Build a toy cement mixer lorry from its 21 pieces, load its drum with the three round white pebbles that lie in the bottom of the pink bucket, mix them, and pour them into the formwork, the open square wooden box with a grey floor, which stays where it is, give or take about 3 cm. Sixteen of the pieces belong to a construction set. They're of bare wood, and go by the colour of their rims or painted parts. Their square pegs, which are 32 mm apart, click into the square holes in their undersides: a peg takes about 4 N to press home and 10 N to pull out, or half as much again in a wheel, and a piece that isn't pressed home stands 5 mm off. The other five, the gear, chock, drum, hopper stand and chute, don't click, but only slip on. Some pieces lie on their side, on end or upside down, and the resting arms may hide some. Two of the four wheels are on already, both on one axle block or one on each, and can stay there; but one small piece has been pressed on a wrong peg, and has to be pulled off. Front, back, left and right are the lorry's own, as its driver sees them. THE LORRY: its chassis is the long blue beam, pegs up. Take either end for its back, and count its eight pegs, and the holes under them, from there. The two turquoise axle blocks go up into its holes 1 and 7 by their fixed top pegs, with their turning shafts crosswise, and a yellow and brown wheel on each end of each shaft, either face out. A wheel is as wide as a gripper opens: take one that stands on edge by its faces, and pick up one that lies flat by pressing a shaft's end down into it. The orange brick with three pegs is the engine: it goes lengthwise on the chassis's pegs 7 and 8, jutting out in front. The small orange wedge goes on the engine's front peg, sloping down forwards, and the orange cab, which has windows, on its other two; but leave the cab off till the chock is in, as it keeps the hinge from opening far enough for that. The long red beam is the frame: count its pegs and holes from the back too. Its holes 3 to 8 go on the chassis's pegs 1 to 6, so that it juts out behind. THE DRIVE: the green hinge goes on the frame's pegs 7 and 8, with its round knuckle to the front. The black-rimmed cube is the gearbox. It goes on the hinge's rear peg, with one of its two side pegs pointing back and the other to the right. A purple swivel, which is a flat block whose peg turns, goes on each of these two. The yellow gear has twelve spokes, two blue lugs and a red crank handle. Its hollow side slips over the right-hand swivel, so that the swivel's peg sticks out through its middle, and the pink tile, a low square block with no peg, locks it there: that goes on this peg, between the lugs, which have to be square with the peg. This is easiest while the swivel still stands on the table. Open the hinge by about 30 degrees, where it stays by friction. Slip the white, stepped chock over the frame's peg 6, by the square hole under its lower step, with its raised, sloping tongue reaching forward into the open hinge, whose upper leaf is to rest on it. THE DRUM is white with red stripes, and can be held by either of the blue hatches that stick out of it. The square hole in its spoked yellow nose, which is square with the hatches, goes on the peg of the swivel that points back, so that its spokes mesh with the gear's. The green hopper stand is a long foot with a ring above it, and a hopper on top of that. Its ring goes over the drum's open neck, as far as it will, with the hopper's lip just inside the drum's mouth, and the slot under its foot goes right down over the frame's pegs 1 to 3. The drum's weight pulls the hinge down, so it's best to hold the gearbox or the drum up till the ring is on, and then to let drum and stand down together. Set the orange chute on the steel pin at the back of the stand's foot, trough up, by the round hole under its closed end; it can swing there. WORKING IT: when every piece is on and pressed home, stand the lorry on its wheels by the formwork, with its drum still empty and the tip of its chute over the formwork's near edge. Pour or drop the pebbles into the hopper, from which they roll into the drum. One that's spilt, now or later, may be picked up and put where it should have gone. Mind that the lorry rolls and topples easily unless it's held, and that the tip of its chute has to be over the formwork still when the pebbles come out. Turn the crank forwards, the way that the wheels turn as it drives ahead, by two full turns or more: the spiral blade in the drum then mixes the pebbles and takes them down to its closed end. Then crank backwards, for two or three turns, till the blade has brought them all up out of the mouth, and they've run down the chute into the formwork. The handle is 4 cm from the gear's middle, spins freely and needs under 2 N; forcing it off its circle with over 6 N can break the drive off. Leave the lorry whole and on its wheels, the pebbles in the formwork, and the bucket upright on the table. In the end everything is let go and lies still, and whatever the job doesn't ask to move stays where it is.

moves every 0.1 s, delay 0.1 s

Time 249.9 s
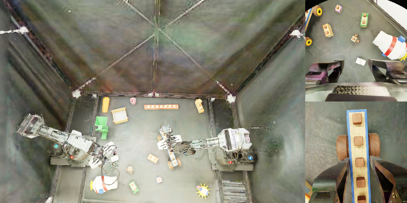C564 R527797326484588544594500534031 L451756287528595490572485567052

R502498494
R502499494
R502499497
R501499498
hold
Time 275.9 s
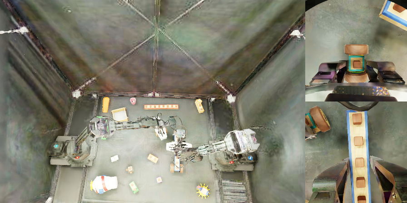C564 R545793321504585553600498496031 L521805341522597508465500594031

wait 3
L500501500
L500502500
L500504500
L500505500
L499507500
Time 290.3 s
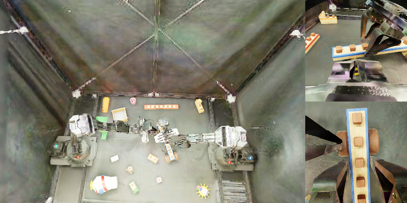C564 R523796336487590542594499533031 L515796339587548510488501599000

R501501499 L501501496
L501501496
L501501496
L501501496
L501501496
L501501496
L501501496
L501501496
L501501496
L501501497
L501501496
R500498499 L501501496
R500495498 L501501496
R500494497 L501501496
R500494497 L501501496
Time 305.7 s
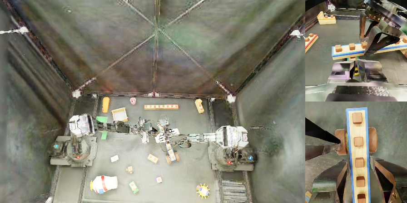C564 R524796335487591539594499534031 L515796338587548509489500599000

R498502499
R499502499
R499503500
R499503500
R500503499
R499502499
R499502499
R500502500
hold
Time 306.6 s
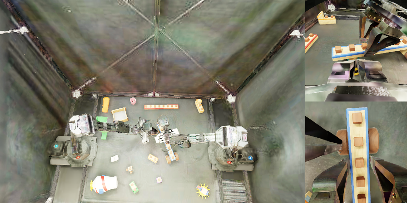C564 R524796335486591539594499534031 L515796338587548509489500599000

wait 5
R500500500
R500501499
R500502499
R500502499
R500503500
R501504500
R500503500
R501503499
R501503499
R501503499
R501503499
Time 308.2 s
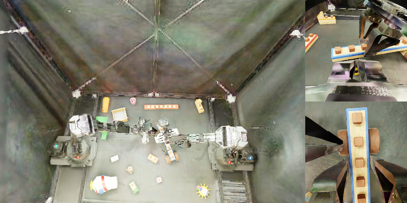C564 R523796335486591540594500535031 L515796338587548509489500599000

R502503499
R502502499
R502503499
R501503499
R502503499
R502503499
R502503499
R501500499
R500496499499500501490
R502495499500500500490
R504494498500500499490
R505494499
R505494500501500499490
R503495500
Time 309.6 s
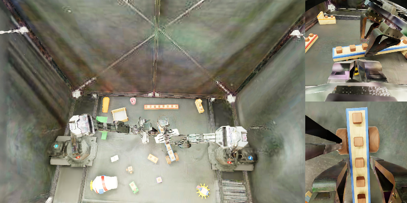C564 R524796334487591539594499534031 L515796338587548509489500599000

R502496500
R501496501
R501496501
R501496501
R501496501
R501496502
R501496502
R501497502
R501496501
R501496502
R500497500
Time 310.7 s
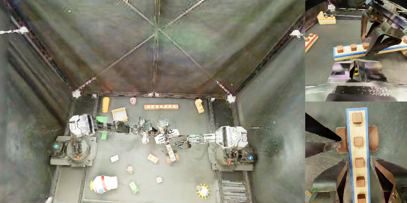C564 R525796334488591540594497534031 L515796338587548509489500599000

R499498501
hold
hold
hold
hold
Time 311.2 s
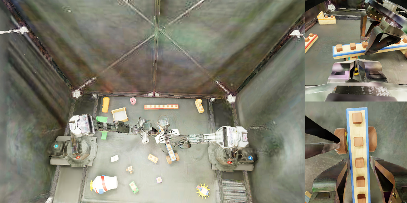C564 R525796334488591540594498534031 L515796338587548509489500599000

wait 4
R499501499
R499501500499499500490
R498501500
R498502501500499501490
R498501500
hold
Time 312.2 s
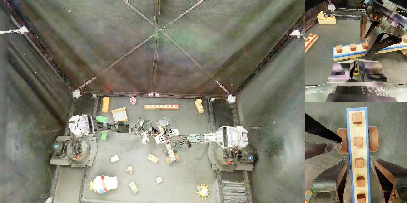C564 R523796334486591539594499535031 L515796338587548509489500599000

hold
R501502500
R502502500
R501502500
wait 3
R501502500
R501502500
R501503500
R501503500500500499490
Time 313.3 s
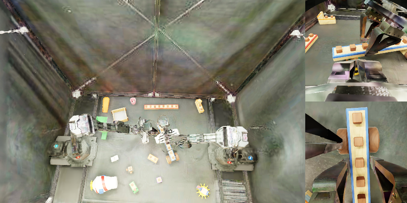C564 R524796334486591540594499535031 L515796338587548509489500599000

R500503500
R500503500
R500503500
R500503500
R500503500
R501504500
R500503500
R500503500
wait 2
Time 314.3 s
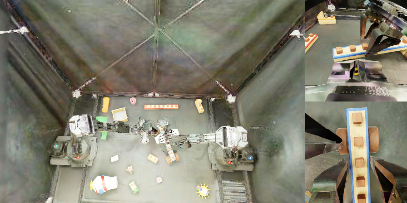C564 R524796334486591540594499535031 L515796338587548509489500599000

hold
R500501499500500499490
R501501499
R502502498500500498490
R503502499
R501501498
R499501498
R500500498500499499490
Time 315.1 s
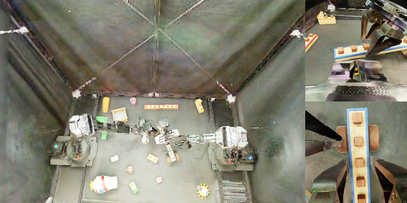C564 R524797333487591540594498535031 L515796338587548509489500599000

R502500499500500498490
R501500498
R500500499500499500490
hold
hold
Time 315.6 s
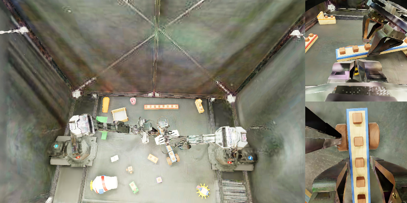C564 R524797333488591540593497535031 L515796338587548509489500599000

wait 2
R501499501499500500490
R503498501
R502498501498501499490
R501498502
R500498503
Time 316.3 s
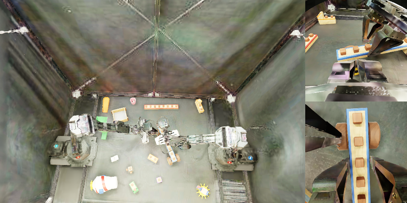C564 R525797332488591539593496537031 L515796338587548509489500599000

R499498504
R499498504
R498499505
R498498505
R498498505
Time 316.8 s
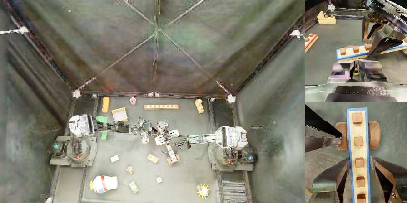C564 R525797332489592538593496537031 L515796338587548509489500599000

R498498505
R498498505
R498499505
R499499504
R499499504
R499500503
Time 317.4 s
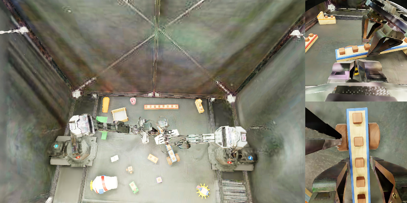C564 R524797333489592538593496536031 L515796338587548509489500599000

R500500502
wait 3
R500501502
R499500502
R500501503
R502501502
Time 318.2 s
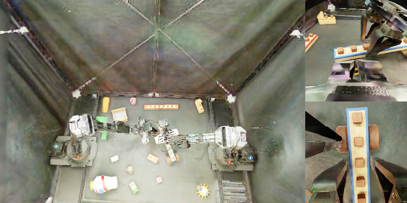C564 R524797334489592538594497535031 L515796338587548509489500599000

R501501502
R500502502
R501502503
R501502502
R502502500
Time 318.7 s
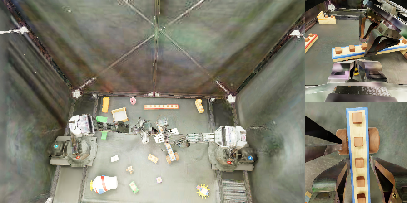C564 R523796335488592538594497535031 L515796338587548509489500599000

R501502499
R502503498
R502502498
R502502498
R502503498
R502503498
R502502498
R501500498
R501498498
R501495498
R502493498
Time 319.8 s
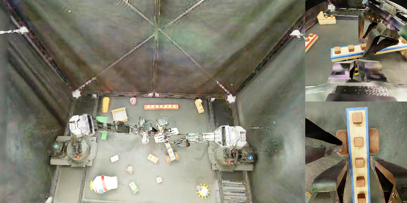C564 R524796335489592538594497535031 L515796338587548509489500599000

R503494498
R503494498
R502495497
R502496498
R502496498
R503496498
R503497497
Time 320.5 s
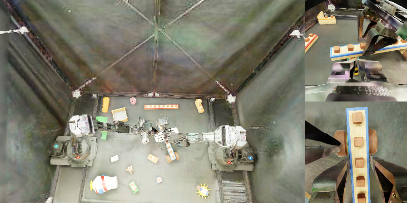C564 R524796336490592538594496535031 L515796338587548509489500599000

R502496497
R502496497
R500496497
R499497497
R499498498
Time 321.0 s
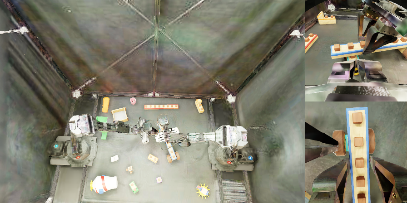C564 R525795336490592538594496534031 L515796338587548509489500599000

hold
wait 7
R499501498
R497501496500499501490
R496502495499498501490
R496502497
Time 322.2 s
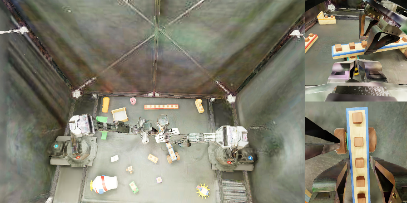C564 R525795335489592538593497536031 L515796338587548509489500599000

R498502499
hold
hold
hold
hold
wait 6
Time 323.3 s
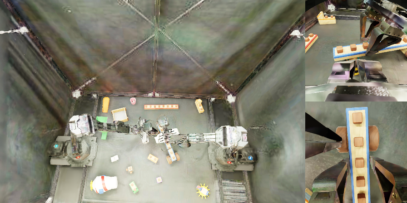C564 R524796334488592537593497536031 L515796338587548509489500599000

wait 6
R501499501501499500490
R501500501
hold
R501502500
R501503500
R502504499
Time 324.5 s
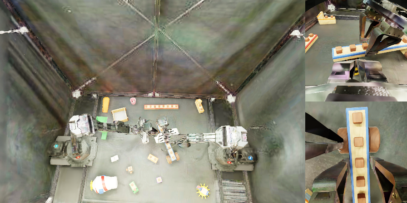C564 R523796334487592538593498537031 L515796338587548509489500599000

R502504499500500498490
R503504499
R503503499
R502502500
R501502500
